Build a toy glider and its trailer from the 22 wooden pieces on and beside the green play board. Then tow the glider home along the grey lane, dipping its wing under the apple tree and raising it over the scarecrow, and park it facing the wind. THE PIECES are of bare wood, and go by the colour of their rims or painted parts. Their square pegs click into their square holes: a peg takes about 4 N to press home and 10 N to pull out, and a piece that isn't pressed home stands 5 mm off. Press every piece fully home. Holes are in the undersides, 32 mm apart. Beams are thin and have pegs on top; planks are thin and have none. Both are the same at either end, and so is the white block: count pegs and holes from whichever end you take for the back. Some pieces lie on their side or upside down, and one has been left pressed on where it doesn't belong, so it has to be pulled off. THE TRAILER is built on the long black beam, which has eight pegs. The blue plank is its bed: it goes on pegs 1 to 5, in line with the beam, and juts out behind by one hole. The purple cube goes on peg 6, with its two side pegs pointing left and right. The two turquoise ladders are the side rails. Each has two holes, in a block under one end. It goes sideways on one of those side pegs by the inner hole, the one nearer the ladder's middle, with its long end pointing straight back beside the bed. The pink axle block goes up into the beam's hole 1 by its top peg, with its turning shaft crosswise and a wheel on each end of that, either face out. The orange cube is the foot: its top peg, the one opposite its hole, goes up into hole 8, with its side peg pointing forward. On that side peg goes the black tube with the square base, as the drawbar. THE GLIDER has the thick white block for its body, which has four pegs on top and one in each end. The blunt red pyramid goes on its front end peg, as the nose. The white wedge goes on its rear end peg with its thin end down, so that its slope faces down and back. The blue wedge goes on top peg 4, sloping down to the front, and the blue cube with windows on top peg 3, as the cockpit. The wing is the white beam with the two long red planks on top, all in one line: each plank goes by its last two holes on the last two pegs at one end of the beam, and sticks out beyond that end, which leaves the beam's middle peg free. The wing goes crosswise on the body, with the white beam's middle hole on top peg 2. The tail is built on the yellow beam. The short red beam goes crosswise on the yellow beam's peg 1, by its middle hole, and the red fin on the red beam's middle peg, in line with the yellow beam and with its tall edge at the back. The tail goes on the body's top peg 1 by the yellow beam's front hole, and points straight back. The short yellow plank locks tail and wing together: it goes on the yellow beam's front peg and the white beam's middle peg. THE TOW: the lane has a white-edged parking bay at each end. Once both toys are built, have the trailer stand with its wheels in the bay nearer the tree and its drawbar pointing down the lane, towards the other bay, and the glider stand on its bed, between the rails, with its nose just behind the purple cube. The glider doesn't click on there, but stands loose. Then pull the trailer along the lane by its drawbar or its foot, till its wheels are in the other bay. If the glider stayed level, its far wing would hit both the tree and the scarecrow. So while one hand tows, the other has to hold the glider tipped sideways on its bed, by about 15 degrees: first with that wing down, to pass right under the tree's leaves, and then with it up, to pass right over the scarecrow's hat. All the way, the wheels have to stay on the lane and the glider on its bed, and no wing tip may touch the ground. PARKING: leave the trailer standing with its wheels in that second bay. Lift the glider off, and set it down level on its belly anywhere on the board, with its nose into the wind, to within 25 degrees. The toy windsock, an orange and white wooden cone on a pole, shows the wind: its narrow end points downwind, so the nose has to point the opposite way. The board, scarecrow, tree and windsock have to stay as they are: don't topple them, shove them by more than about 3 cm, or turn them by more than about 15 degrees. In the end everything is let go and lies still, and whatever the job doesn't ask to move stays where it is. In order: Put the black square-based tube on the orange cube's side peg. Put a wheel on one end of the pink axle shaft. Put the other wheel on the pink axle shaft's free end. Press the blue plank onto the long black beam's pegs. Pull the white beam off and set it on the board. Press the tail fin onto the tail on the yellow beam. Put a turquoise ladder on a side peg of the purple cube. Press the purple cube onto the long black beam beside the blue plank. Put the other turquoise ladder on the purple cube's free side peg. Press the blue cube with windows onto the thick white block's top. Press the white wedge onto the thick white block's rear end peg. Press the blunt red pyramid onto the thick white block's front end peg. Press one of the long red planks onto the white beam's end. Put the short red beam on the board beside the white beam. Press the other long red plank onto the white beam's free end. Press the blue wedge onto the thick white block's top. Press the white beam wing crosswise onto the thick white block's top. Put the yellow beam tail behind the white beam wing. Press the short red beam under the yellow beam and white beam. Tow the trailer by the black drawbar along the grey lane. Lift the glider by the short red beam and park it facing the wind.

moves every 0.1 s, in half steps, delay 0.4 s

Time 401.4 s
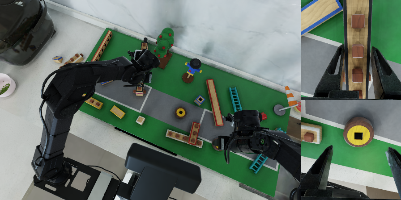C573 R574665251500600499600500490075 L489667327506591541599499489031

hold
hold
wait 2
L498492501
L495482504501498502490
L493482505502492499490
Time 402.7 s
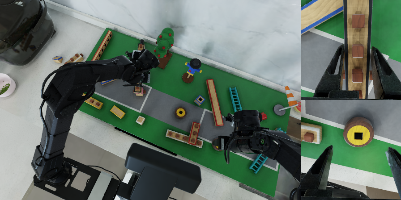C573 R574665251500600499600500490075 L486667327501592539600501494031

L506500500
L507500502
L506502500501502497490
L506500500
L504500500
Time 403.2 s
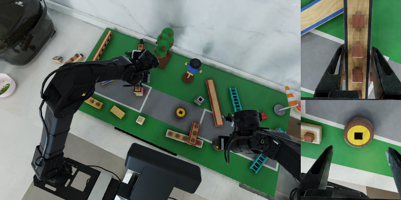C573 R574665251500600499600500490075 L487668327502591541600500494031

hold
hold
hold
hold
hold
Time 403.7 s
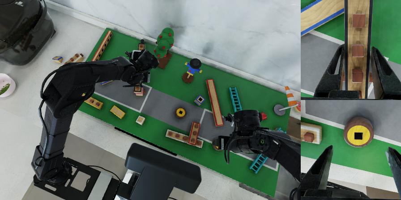C573 R574665251500600499600500490075 L487668327503591541600500493031

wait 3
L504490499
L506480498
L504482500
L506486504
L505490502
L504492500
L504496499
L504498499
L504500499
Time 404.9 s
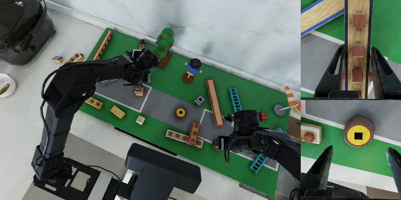C573 R574665251500600499600500490075 L487667328502591540600501493031

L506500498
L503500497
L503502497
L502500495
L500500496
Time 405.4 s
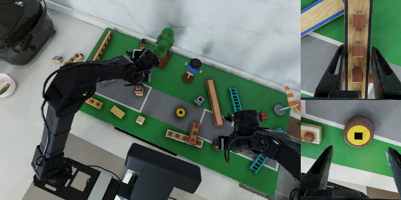C573 R574665251500600499600500490075 L488667328503591541600500494031

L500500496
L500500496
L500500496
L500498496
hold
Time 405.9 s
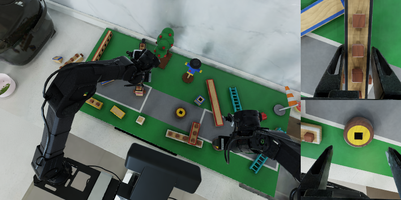C573 R574665251500600499600500490075 L488668328503591542600499494031

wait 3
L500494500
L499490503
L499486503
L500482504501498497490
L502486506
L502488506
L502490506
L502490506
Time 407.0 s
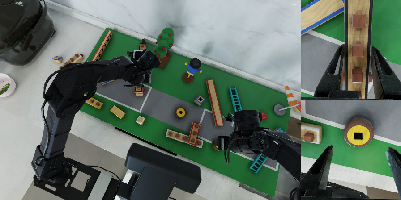C573 R574665251500600499600500490075 L488667327502591541600501494031

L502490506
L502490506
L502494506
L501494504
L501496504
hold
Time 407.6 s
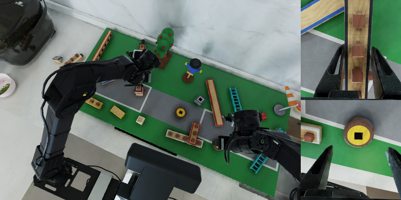C573 R574665251500600499600500490075 L488667327502591541600500494031

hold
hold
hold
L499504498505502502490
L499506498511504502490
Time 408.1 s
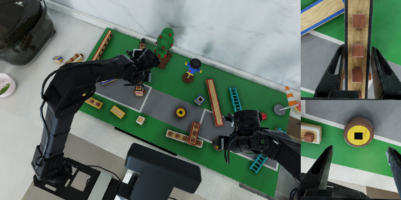C573 R574665251500600499600500490075 L488666328503591542600499494031

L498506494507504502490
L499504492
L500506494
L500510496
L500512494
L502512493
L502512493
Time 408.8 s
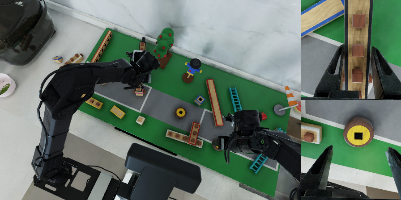C573 R574665251500600499600500490075 L488666328504589546600499493031

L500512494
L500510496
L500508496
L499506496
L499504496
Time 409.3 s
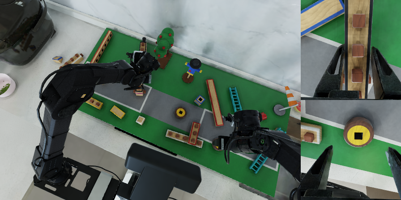C573 R574665251500600499600500490075 L489667328504589546600499493031

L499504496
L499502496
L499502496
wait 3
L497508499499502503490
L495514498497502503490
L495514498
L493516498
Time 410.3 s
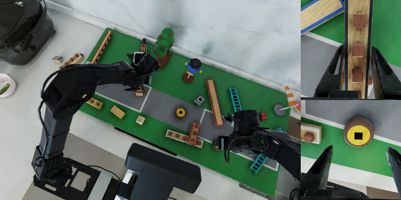C573 R574665251500600499600500490075 L489668327504589546600500492031

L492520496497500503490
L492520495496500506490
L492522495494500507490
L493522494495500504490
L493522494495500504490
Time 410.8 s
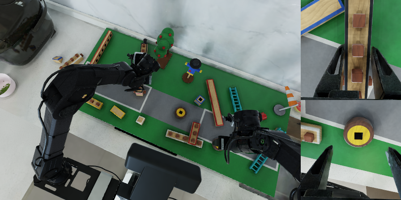C573 R574665251500600499600500490075 L489669327505588547600499492031

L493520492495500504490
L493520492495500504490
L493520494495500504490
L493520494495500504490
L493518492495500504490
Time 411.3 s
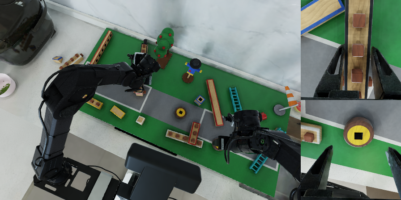C573 R574665251500600499600500490075 L489669327504588547600500492031

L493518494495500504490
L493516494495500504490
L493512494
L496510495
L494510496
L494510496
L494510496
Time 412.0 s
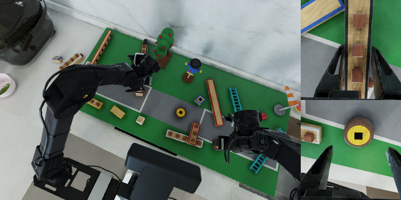C573 R574665251500600499600500490075 L489670327504589546600500491031

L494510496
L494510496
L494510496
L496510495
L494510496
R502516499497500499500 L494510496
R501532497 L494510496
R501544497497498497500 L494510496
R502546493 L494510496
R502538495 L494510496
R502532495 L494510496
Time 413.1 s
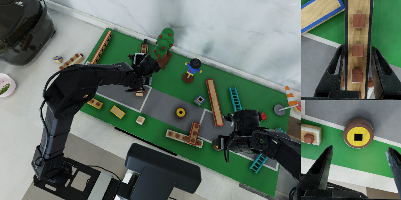C573 R574667252500600499600500490075 L489670327504589546600500492031

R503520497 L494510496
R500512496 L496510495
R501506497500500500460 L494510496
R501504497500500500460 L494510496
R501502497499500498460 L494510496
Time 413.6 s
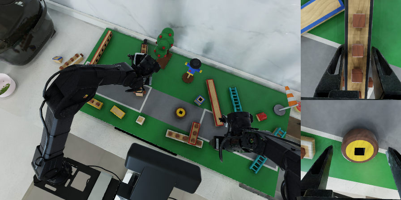C573 R574675251501600498600499491075 L489670327504589546600500492031

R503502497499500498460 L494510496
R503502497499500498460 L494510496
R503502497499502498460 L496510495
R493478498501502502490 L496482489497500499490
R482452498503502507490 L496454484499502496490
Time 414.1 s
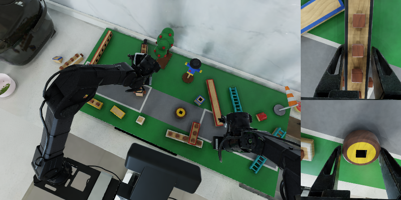C573 R573675251501600498600499491051 L489670327504589546600500492031

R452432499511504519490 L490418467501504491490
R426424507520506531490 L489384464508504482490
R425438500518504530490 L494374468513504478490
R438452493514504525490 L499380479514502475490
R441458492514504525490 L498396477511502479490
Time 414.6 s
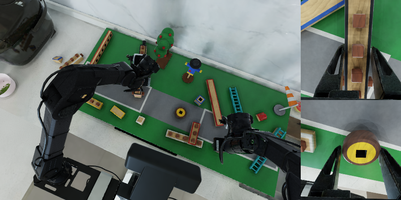C573 R570670250496600499599504488051 L486668322502591541599502490031

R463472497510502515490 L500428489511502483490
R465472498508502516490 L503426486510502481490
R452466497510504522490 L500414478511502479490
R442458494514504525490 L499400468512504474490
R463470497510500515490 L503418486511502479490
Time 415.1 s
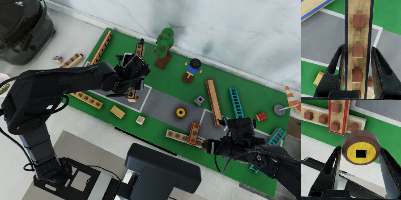C573 R555658250475596512595526486051 L483650313513589543599493486031

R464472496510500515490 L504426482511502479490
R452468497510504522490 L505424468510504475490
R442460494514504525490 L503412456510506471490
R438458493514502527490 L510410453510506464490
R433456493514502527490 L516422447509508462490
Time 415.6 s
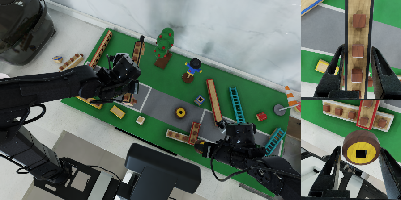C573 R546653249463591519591540485051 L482640306522587544597485482031

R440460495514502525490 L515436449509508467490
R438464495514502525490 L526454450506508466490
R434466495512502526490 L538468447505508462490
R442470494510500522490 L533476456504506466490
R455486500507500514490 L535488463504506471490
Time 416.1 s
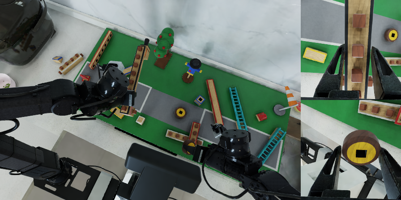C573 R532644248447579530580559486051 L484629292541581542591467474031

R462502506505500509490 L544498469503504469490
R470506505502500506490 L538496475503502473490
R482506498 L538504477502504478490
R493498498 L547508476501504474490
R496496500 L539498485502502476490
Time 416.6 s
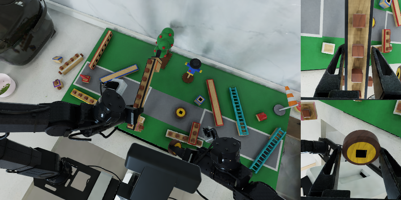C573 R519640249437568538570571489051 L493631280560570540580450468031

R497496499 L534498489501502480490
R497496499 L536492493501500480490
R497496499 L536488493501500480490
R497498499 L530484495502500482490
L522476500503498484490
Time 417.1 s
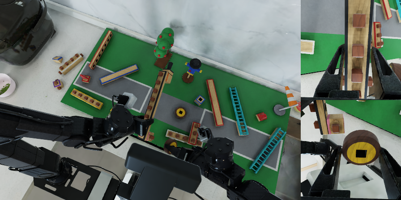C573 R518641249437568538569571489051 L501642273568565535573442465031

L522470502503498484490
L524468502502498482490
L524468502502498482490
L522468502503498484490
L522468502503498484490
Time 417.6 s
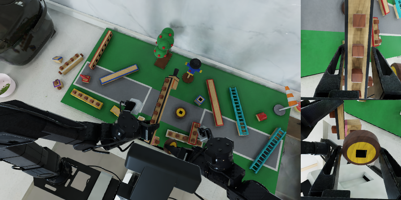C573 R518641249437567538569571489051 L505646270570563533571439464031

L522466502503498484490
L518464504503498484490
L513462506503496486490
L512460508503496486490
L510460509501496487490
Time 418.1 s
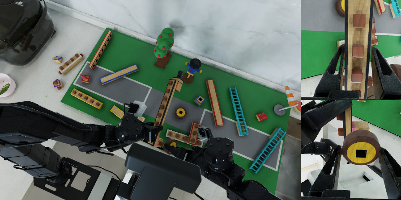C573 R517641249436567538569571489051 L509647269573561532569437463031

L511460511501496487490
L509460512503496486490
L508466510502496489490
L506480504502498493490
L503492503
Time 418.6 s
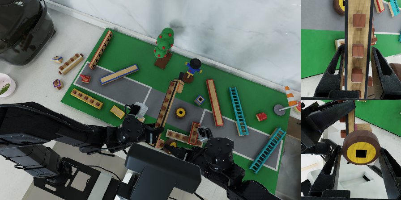C573 R517641249436567538569571489051 L509647268574560532568436463031

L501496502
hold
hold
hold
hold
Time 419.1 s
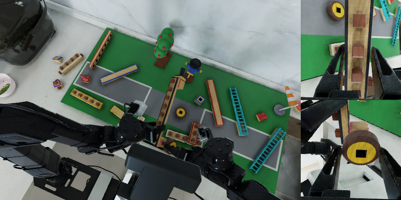C573 R517641249436567538569571489051 L510643269576556533565433464031

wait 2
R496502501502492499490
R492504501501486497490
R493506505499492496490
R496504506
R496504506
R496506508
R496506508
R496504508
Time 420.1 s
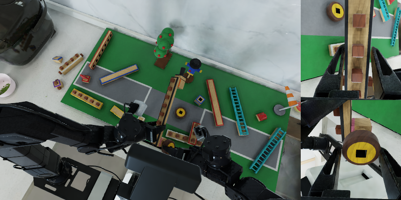C573 R516642249434568533570571493051 L510643269576555533565433464031

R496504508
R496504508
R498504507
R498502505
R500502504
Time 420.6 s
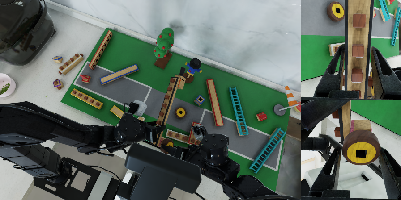C573 R515643249435568533570571493051 L510643269576556534565433463031

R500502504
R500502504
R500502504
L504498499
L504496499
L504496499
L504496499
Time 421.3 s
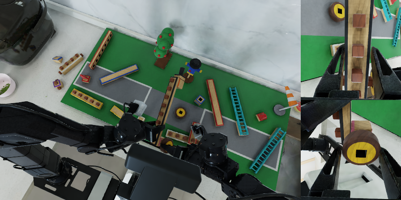C573 R515643250435568533570571493051 L510643270575556534566434463031

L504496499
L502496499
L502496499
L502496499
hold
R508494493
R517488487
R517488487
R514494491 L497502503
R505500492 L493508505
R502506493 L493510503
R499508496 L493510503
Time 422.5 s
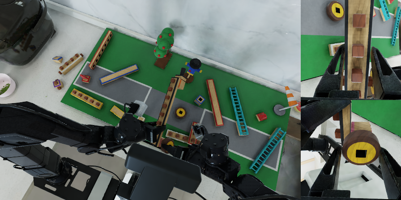C573 R516642250435568534570571493051 L511642269577554533564432463031

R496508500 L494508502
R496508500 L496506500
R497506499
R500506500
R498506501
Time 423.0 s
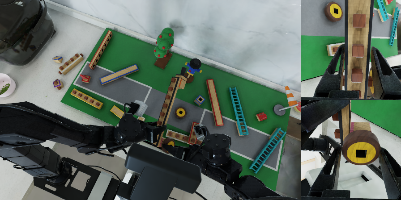C573 R516642250434567534570571494051 L511642269576555534564433463031

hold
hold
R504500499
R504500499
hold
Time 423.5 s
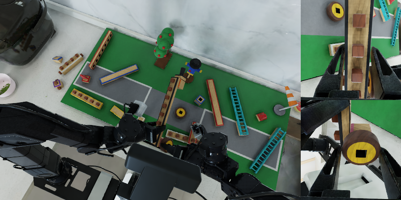C573 R514643250434567533570571494051 L510643269576556534565433463031

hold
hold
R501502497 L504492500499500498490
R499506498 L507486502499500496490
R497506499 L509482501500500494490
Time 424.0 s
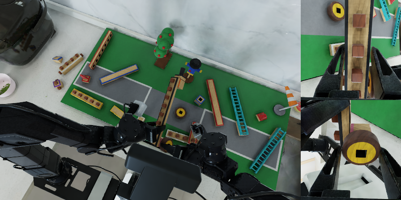C573 R514643251434568534570571494051 L510643269576556534565433463031

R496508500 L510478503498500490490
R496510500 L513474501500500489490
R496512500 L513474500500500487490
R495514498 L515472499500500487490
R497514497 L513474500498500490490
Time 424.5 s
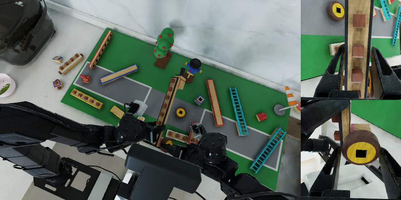C573 R514643251434567535570571494051 L510642269576556533565433463031

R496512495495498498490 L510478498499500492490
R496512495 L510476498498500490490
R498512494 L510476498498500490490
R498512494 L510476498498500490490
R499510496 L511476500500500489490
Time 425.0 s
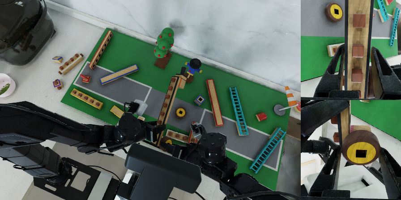C573 R514644251435567535570571494051 L511642269577555533564433463031

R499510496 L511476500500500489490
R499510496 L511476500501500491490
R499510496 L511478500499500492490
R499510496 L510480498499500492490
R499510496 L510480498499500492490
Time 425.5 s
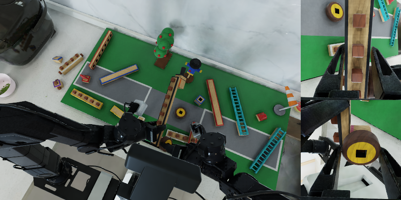C573 R514644251435567535570571494051 L511642269577555533564433464031

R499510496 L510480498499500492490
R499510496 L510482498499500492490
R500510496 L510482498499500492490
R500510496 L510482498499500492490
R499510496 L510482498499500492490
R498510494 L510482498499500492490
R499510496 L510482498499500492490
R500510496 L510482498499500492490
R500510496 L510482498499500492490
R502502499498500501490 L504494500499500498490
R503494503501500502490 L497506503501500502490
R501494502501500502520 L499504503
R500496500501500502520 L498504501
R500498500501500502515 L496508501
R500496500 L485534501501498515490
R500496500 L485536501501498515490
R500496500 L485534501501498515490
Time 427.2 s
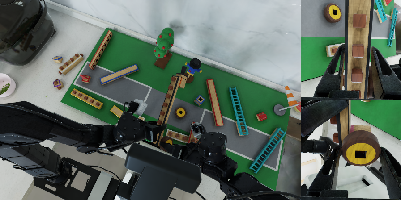C573 R514643251434567535569572494068 L513637269580550533560429463031

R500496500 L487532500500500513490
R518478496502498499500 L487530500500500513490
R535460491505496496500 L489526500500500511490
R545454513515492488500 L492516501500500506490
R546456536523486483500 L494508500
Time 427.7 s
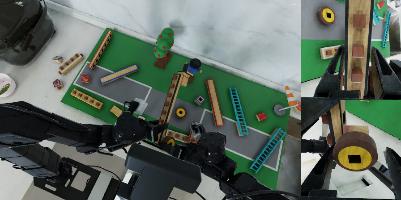C573 R514644251434567534570572493069 L512638269579551533561429464031

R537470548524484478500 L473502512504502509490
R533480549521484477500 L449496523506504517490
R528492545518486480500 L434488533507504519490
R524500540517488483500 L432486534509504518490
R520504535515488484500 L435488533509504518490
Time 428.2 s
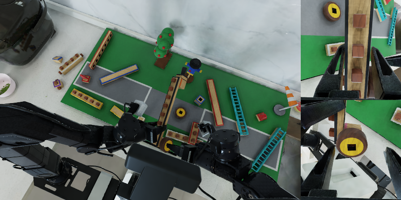C573 R524638254441573533580559511069 L508642270575558532566436461031

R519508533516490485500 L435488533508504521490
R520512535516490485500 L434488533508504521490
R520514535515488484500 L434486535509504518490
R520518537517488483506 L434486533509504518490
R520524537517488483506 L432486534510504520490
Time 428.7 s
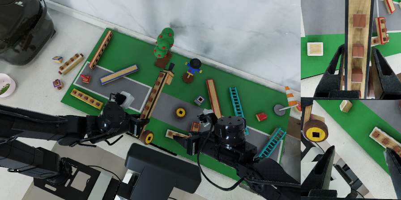C573 R529640261447577535585546527069 L492641276566568533574451454031

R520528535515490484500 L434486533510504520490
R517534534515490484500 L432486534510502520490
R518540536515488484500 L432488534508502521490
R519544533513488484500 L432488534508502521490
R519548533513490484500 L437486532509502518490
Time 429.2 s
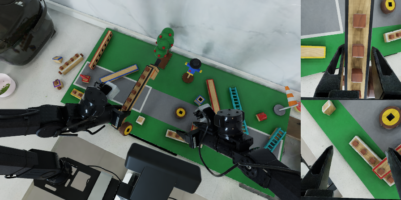C573 R533646268455580539586528542074 L475639284554577535578470446031

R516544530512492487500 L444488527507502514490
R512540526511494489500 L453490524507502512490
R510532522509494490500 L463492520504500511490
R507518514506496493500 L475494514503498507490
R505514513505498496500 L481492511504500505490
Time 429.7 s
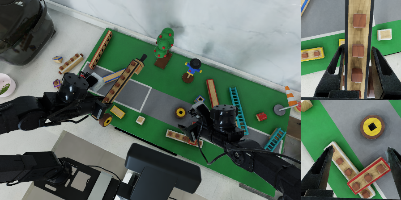C573 R537658275462581544584511553074 L460637291542583538579488440031

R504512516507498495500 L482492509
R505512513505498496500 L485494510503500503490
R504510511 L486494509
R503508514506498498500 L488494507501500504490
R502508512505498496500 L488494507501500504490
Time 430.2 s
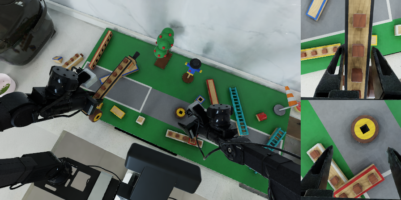C573 R538664278465582546582504556074 L453636294536584540579495439031

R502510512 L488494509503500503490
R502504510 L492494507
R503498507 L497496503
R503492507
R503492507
